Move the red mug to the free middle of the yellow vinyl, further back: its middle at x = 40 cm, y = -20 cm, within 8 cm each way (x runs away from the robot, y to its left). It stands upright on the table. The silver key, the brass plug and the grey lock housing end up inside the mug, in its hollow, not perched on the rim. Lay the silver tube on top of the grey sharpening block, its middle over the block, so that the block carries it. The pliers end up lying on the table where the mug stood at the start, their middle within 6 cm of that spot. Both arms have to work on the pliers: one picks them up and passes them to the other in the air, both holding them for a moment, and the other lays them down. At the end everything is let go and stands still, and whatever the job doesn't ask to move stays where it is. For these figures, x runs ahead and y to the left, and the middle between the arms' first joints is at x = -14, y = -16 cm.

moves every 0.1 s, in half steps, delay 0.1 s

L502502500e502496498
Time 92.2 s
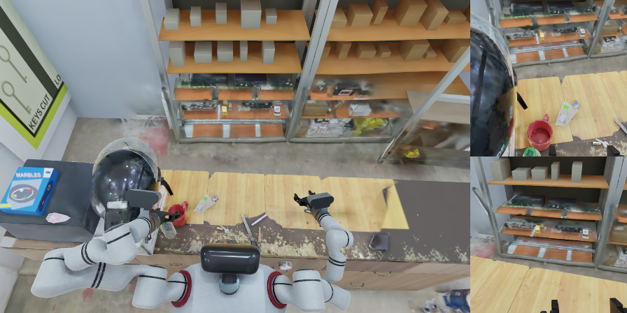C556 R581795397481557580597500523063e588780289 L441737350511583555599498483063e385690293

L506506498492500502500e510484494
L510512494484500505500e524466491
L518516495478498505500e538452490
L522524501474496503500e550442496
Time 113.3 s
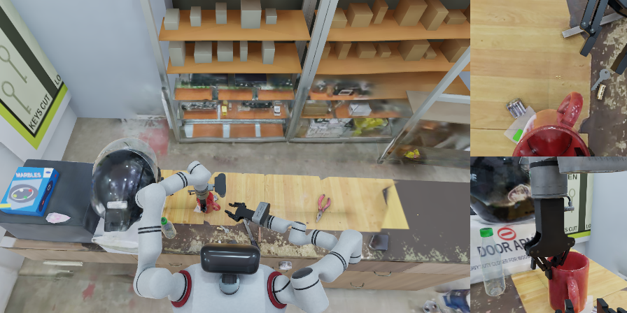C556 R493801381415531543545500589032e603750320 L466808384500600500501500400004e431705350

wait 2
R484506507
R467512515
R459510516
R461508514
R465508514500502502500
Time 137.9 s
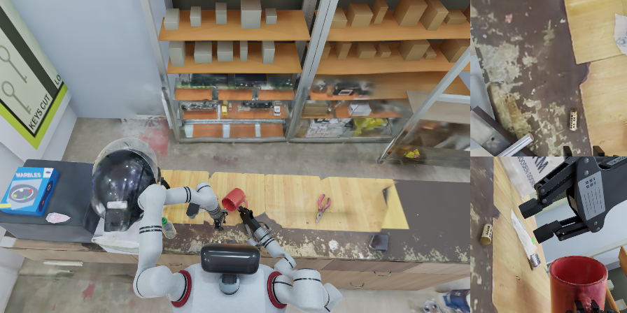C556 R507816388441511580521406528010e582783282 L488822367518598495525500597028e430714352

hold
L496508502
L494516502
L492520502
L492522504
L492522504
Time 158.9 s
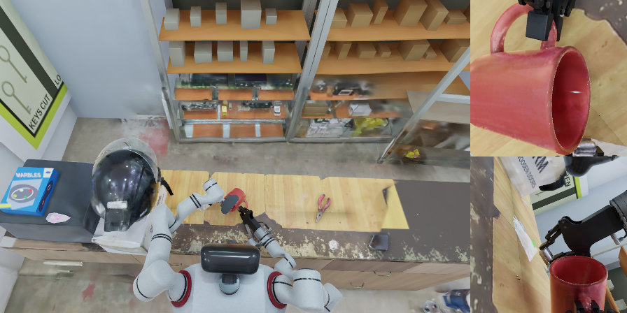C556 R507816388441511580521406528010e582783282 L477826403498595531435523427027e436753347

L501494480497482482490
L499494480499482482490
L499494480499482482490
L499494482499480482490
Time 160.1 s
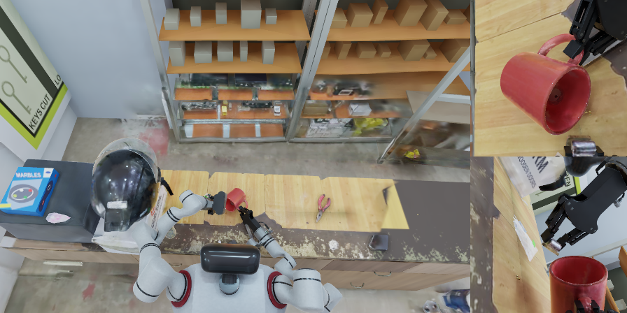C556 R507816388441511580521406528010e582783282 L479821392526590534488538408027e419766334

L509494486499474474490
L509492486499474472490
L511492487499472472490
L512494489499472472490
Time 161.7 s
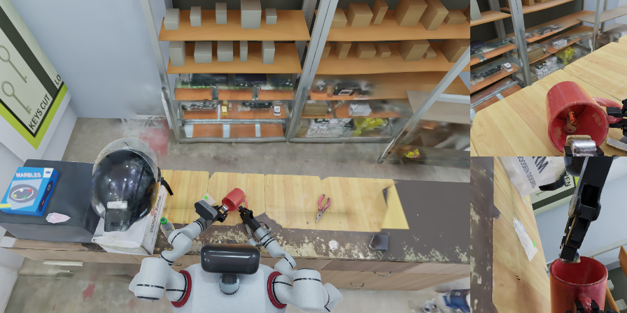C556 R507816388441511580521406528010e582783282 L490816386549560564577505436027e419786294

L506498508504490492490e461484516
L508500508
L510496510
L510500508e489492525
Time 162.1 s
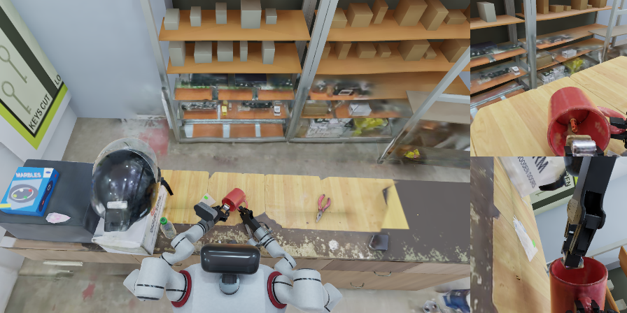C556 R507816388441511580521406528010e582783282 L491816387548556567581500442027e414784295

L510500510e485490529
L506500510
L506500508
L506500508
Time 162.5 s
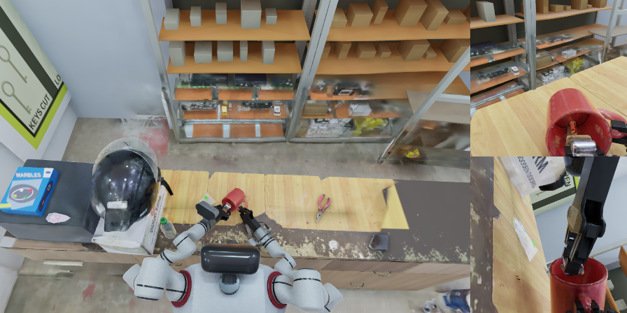C556 R507816388441511580521406528010e582783282 L493817388548556567581500442027e413783299

L508498508e493494520
L506496508e491492520
L504498508
L506500508
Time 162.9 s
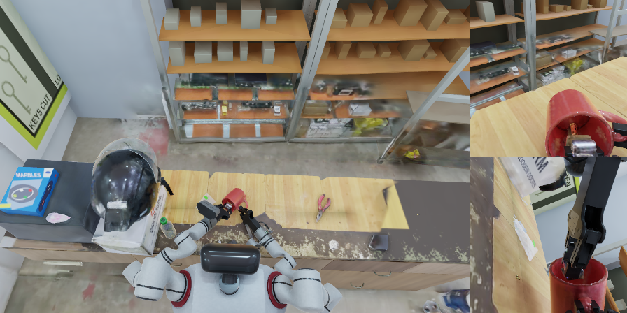C556 R507816388441511580521406528010e582783282 L494817390548556567581500442027e412782302

L506498506
L506496506
L506498508
L506498508e497494514
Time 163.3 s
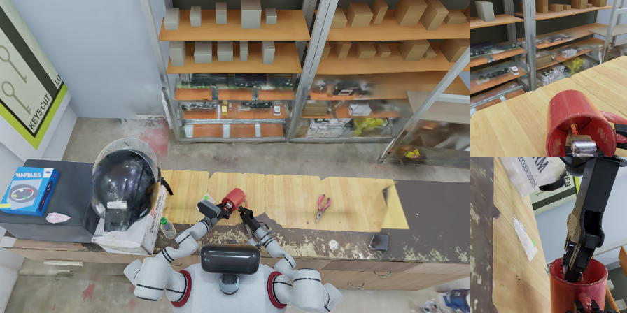C556 R507816388441511580521406528010e582783282 L494818391548556567581501442027e413782303

L508498508e497494516
L506500508
L504498506
L502496502500500500514
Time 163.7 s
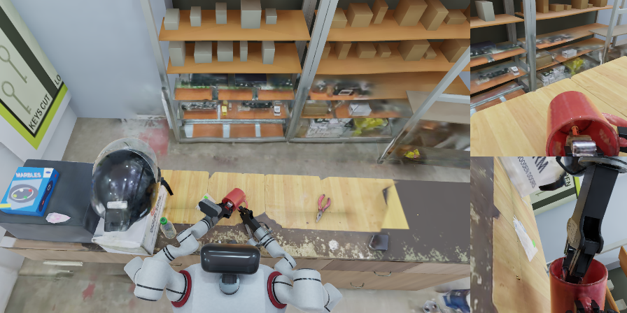C556 R507816388441511580521406528010e582783282 L495818392548556567581500442027e413782305

L502496502500500498508
L502496500500500498506
hold
hold
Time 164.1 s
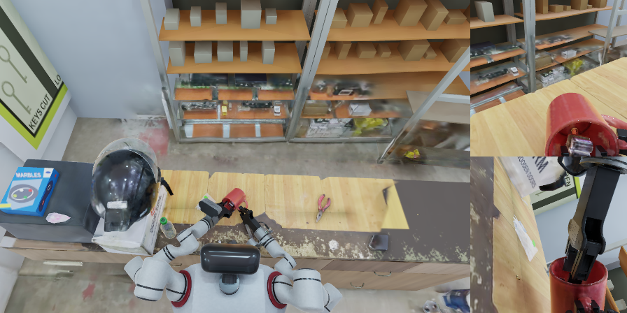C556 R507816388441511580521406528010e582783282 L496818392548556567581500442035e413782305

hold
hold
L496498494
L491496488
L489496484
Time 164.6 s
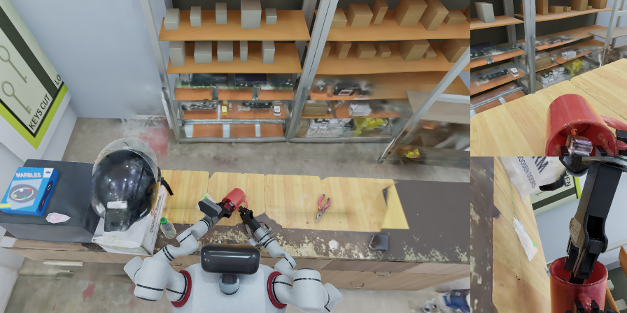C556 R507816388441511580521406528010e583783282 L495817391549556567581500442035e412781305

L487498485
R502494504494500504491e519492515 L487496487
R504488510490500508491e523490517 L487496487
R507488516487502513491 L489494484
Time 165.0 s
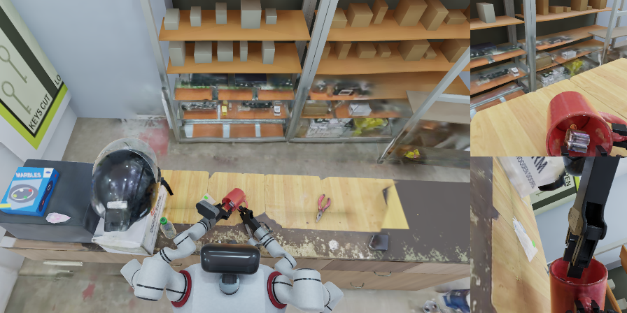C556 R507816388441511580521407529010e584782282 L493816389548556568581500442035e410781303

R507492516486502511491 L489496484
R507494516485502513491 L489494486
R509496518483504515491 L487494487
R507498520483504515491 L489494486
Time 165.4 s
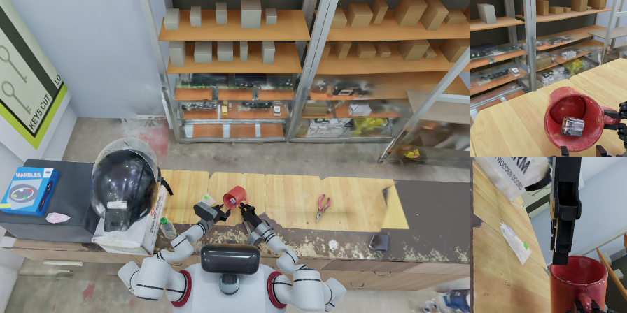C556 R509814392441514579532414539010e587781286 L491814386548555568581500442035e408780300

R507498520483502515491 L487494489
R507496520483502515491 L489492488
R509496520483504513491 L487492489
R509496518483504515491 L492496492
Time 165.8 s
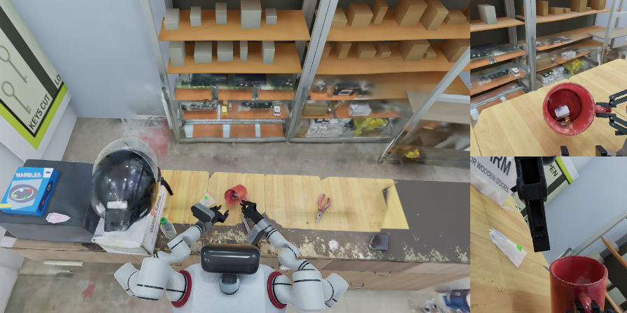C556 R510814396441518579542424549010e589779290 L489812384549556567581500442035e406779299

R509498518483502515491 L496502498e488492507
R509498520485502513491 Le490492508
R509500520485502513491
R509500520483504515491
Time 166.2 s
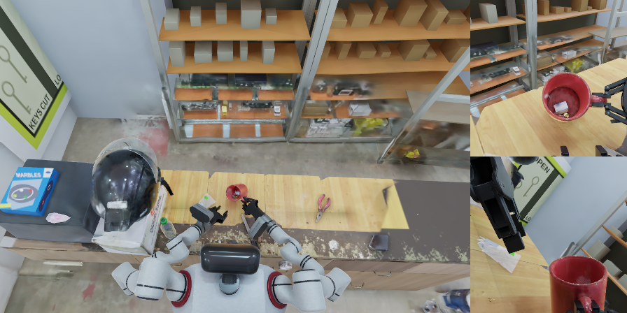C556 R512813399441521577551436557010e592777294 L488812383548556567581500442035e404778299

R509500518483502515491
R509498518483502515491
R511496522485504513491
R509498520483504513491
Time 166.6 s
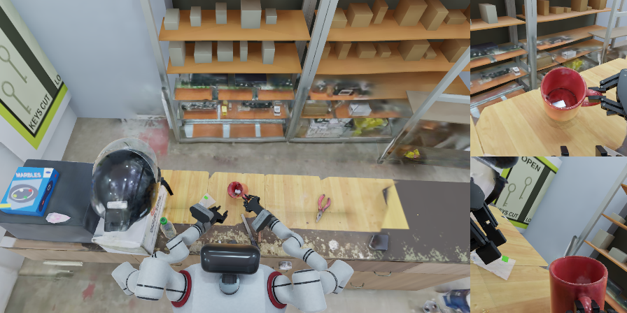C556 R513813403440524576559450563010e595773300 L488812383548556567581500442035e404778299

R511498520483502515491
R511498520483502513491
R511494524485504513491
R509496522485504515491
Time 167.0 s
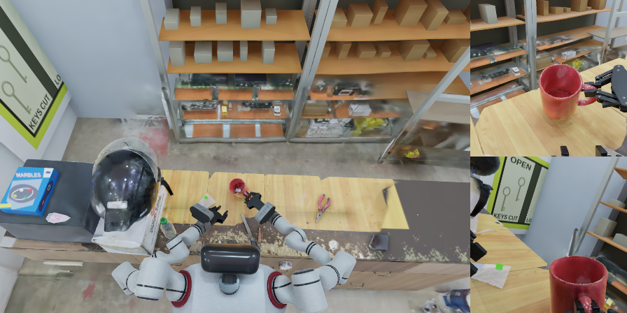C556 R515813406438528574565466568010e598768307 L488812383548556567581500442035e404778299

R511498522483502515491
R511494524485502515491
R511490526487504513491
R507492516492502506491 Le494494506
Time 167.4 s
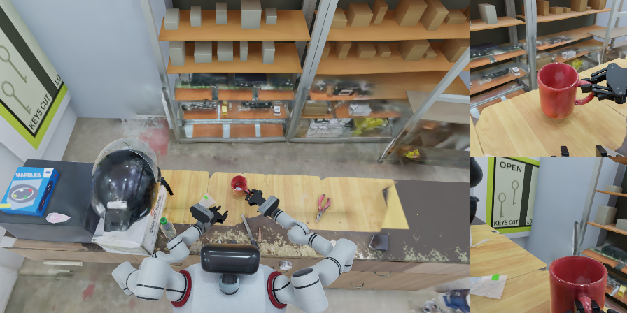C556 R516813410436530571570483570010e600760316 L488812383548556567581500442035e404778299

R507496514490502508491e501470530 Le492494508
R509500516487502513491
R511494518492502506491
R507492516496502504491
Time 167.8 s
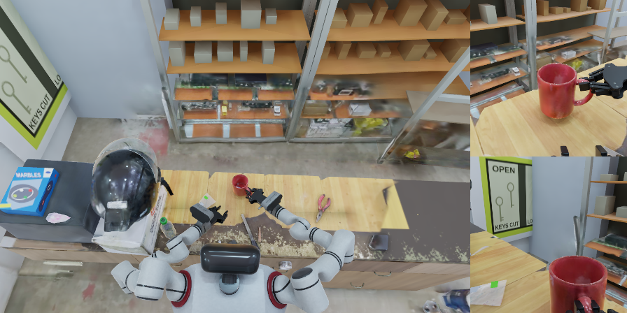C556 R517814412435532569572495570010e600754322 L488812383548556567581500442035e403777300

R505502512492502508491
R506504510496502504491
R502500510
R502504508
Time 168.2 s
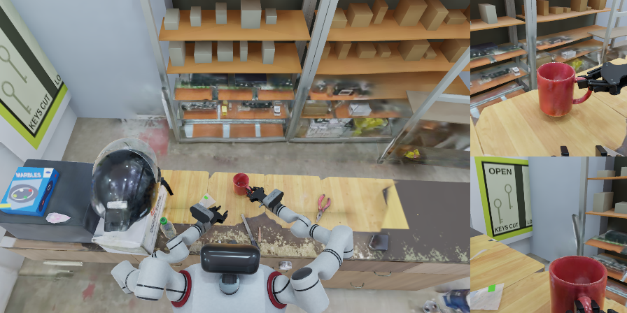C556 R518814413435532569572500569010e599752325 L488812383548556567581500442035e403777300

R502508506
R500506504
R500504502
R500504502
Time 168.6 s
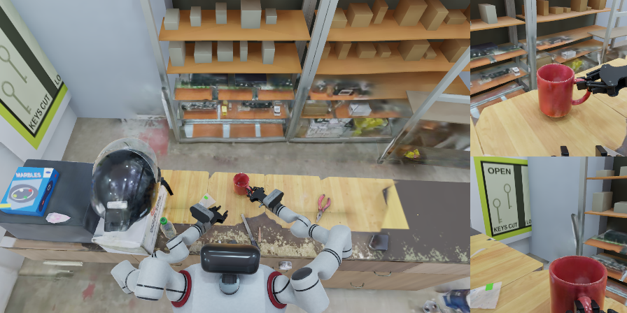C556 R518816414435532569573500569010e598753325 L488812383548556567581500442035e403777300

R500506502
R500506504
R500504504
R500504502
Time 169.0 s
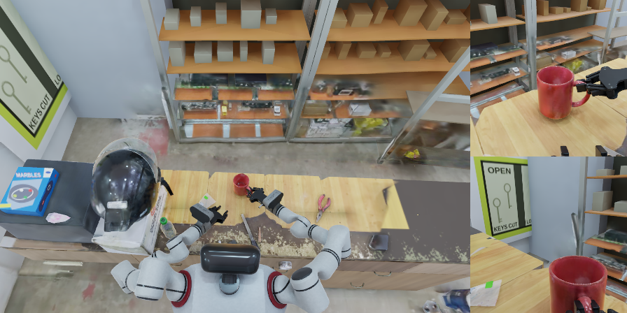C556 R518817414435532569573500569010e597753325 L488812383548556567581500442035e403777300

R500506502 L500498500
R502508502 L500498498
R502506502e498512492
R500502502e500512492
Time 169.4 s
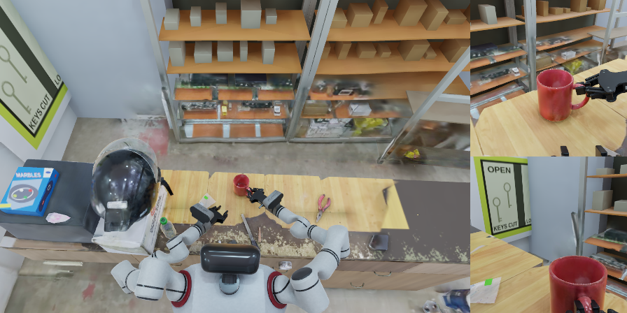C556 R518818414435532569573500569010e596754326 L488811383549556567581500442035e403777300

R502506502500500500521 L498502500
R504504502498500500521
R502504502500500498516
R506510500
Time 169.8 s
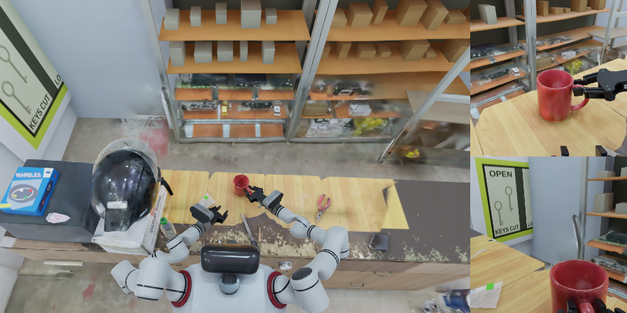C556 R518817414434531569572501569027e596755325 L488811383549556567581500442035e403777300

R508510500
R504508500
R504504500
hold
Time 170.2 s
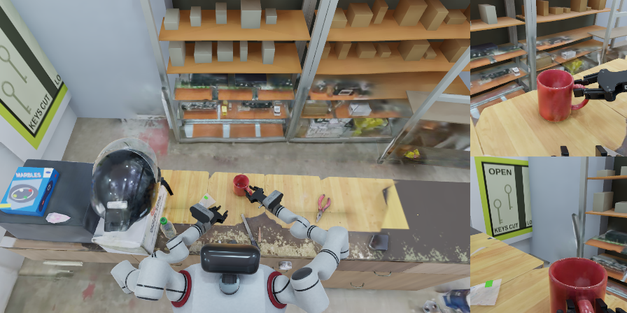C556 R518818414435531569572500569028e596755325 L488811383548556567581500442035e403777300

hold
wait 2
R519492481
R536482460
R558486459494510498500
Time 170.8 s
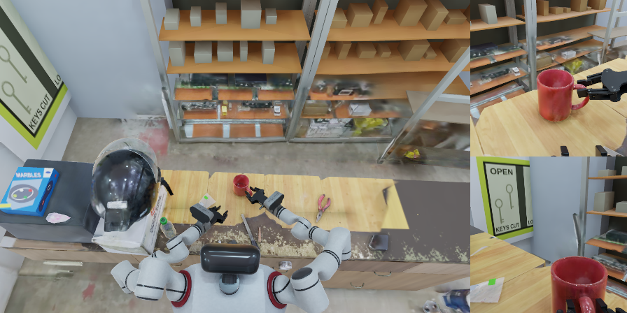C556 R519818412434532568572500569028e598755324 L488811383548556567581500442035e403777300

R566492463490518498500
R549502476490514500500
R551510478486518499500
R559504475484526499500
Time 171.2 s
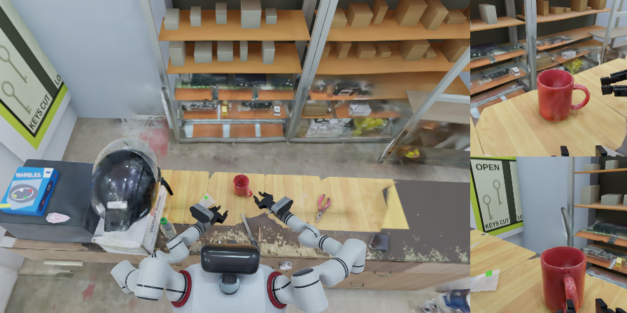C556 R530815405441536572578502563028e606754310 L488811383548556567581500442035e403777300

R545512474484520501500
R545522468480522503505
R555508472482526499505
R543516474486520501500
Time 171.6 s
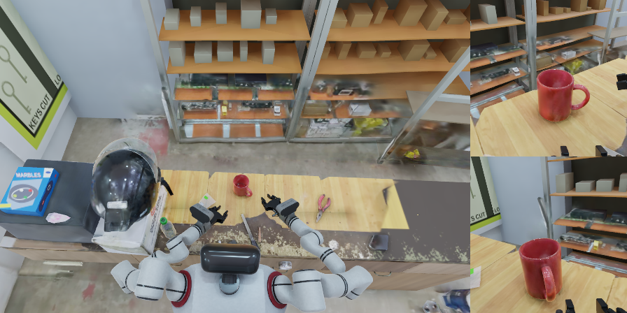C556 R541815401454544577587507549031e604765292 L488811383548556567581500442035e403777300

R541516474488518499500
R555504474484526499500
R541506478488520497500
R541508476488518497500
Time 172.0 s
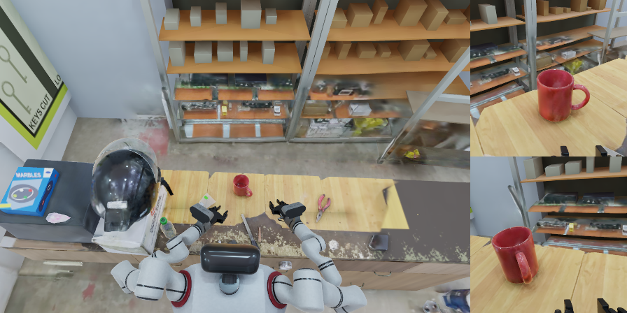C556 R551818395466553578594510533033e598772280 L488811383548556567581500442035e403777300

R557506471484526499500
R543506482488518499500
R539508480488518499505
R553504474486524499505
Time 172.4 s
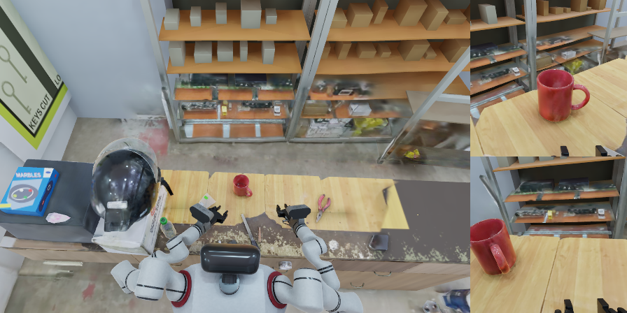C556 R560819391478561576598512518033e594775277 L488811383548556567581500442035e403777300

R563506469484526497505
R561506471482526497500
R555504474484526497500e490510510
R551502476486524497500e491510512
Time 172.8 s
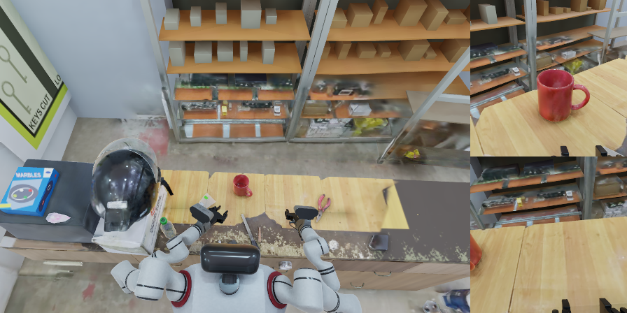C556 R573820385494570571599511498038e593775277 L488811383548556567581500442035e403777300

R547506476486522499500
R547504478488520499500
R543502480488518499500
R543502482488518499500
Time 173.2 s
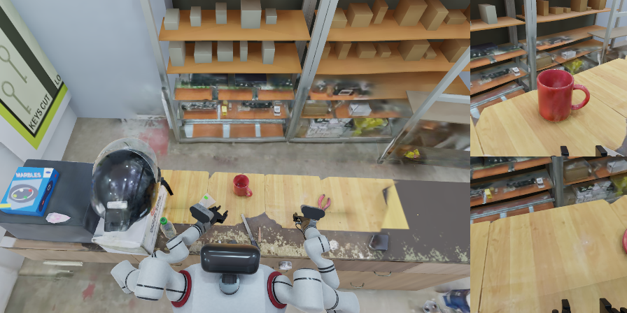C556 R583821379505577564598509481039e593776280 L488811383548556567581500442035e403777300

R539500484490516498505
R537502482490516498505
R533502485490516498500
R531502487490514498500
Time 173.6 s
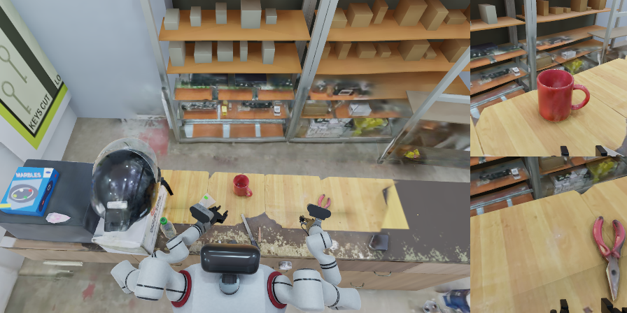C556 R591822375514582556595506468043e595775284 L488811383548556567581500442035e403777300

R528502489492512498500
R524502489494510498500
R514500493496506498500
R514500495496506498500
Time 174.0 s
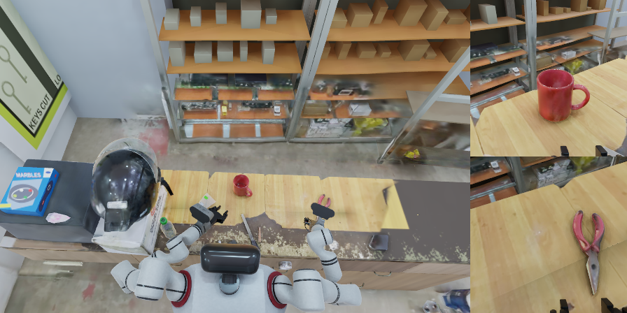C556 R596823373519584550592503461043e596775287 L488811383548556567581500442035e403777300

R516500495496506500500
R516500493496506500500
R512500493496506500500
R510500496496506500500
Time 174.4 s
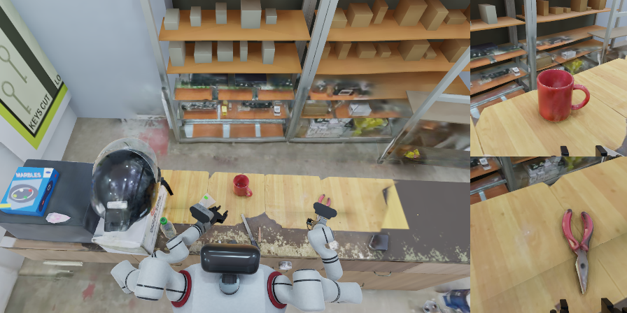C556 R600823371522586547590501457043e596774288 L488811383548556567581500442035e403777300

R512500495498506500500
R510500496498504500500
R506502498
hold
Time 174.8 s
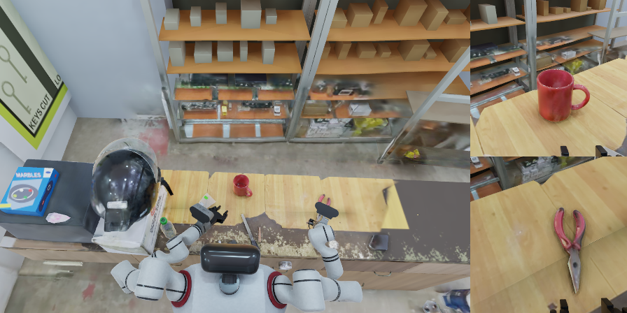C556 R602823370523587544589500454043e597774289 L488811383548556567581500442035e403777300

hold
hold
R507508518
R515518531
R518518537
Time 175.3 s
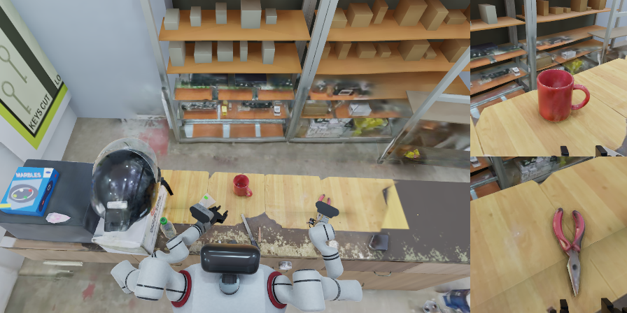C556 R603824371523587544588500453043e597774290 L488811383548556567581500442035e403777300

R520518537
R518516535
R517514531
R515512529
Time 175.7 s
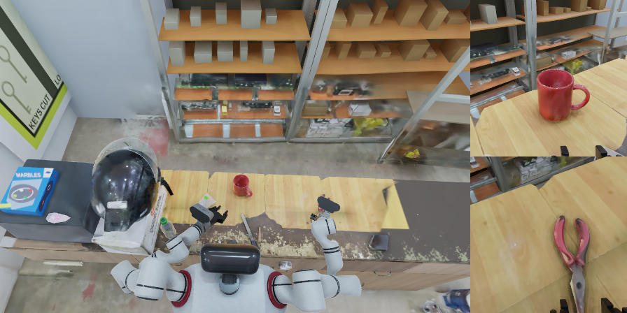C556 R607828379523587544588500453043e597773294 L488811383548556567581500442035e403777300

R513512527
R511512524
R511512522
R509516518500498500493
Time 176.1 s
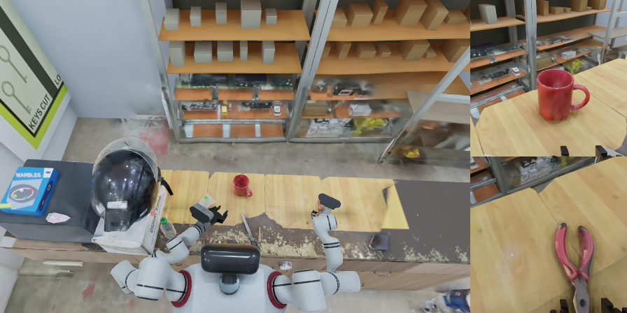C556 R610831384523587544588500453043e596773298 L488811383548556567581500442035e403777300

R507518514500498500493
R502516510500500500495
R498512508
R498506506
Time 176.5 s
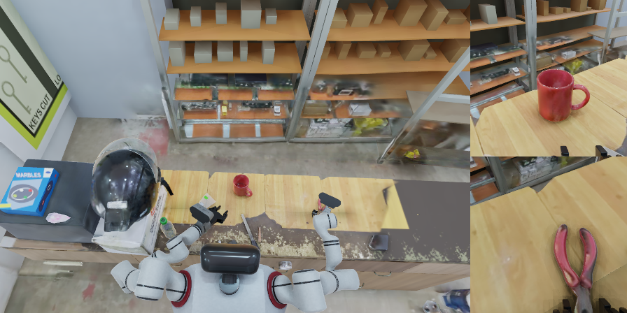C556 R611834386523587544589500453037e596773299 L488811383548556567581500442035e403777300

hold
R500500502500500500463
R500500500500500500463
R500500500500498500477
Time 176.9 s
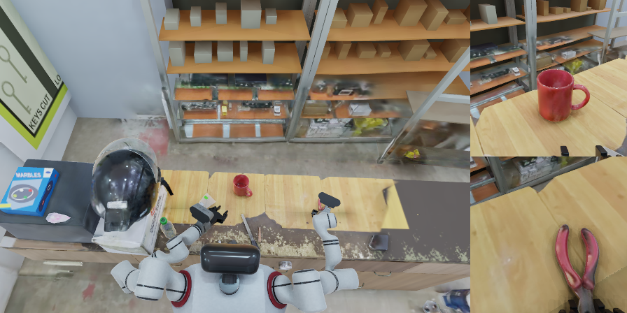C556 R611835387523587544588500453023e596773299 L488811383548556567581500442035e403777300

R500500500500500500478
R500500500502500500478
R500500500500500500478
R500480500
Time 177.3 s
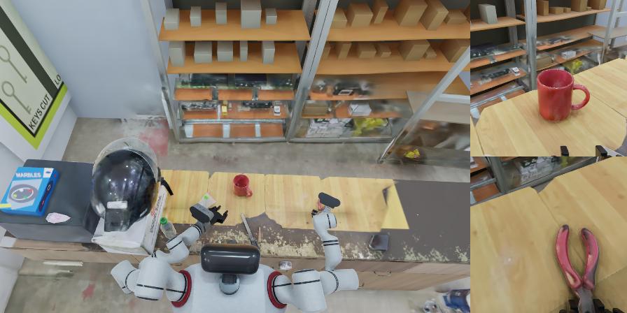C556 R611835387523587544589500454022e596773299 L488811383548556567581500442035e403777300

R500460500
R502448506
R502450504
R502468502
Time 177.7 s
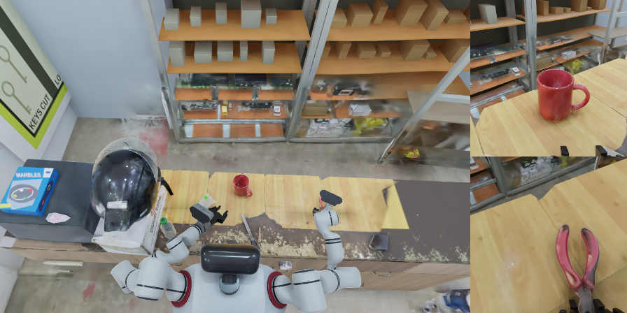C556 R611828387523587543589500454022e598771301 L488811383548556567581500442035e403777300

R502488502
hold
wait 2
L500496492500506502500
L497490486498514506500
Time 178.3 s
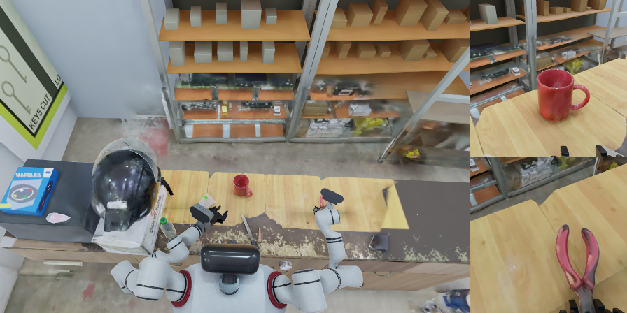C556 R611825387523587544589500454022e599770302 L488812383549556567581500441035e402776301

L497486484498516506505
L495486486500516506505
L495488484498516506506
L497484484498516506500
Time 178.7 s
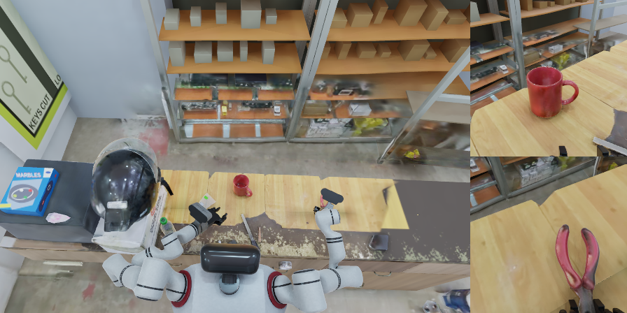C556 R611825387523587544589500454022e599770302 L487810379553559560574502433040e396770305

L497484484500516506505
L497486484500516506500
L495488484498516506500e469436533
L497486484498516506500e472430535
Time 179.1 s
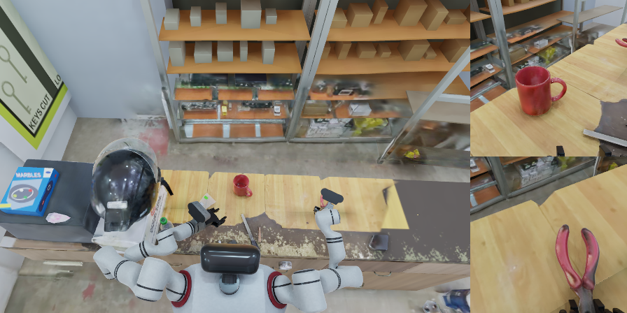C556 R611825387523587544589500454022e599770302 L486808376556562554567504426044e390762310

L495486484500516506506
L497486482498516506506
L497486482498518508507
L499484484498520508500
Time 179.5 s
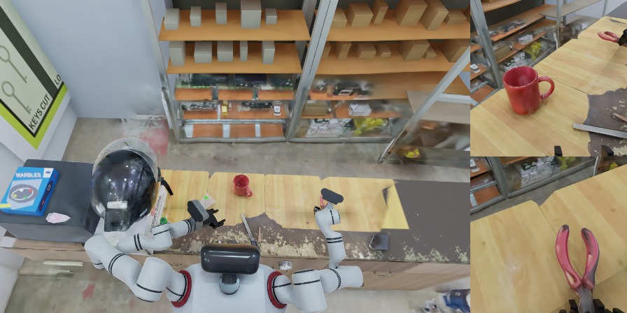C556 R611825387523587544589500454022e599770302 L485805372560566546557506418051e385747316

L499486486496524508507
L499484488496528510506
L504482496497530512508
L510482500497534512505
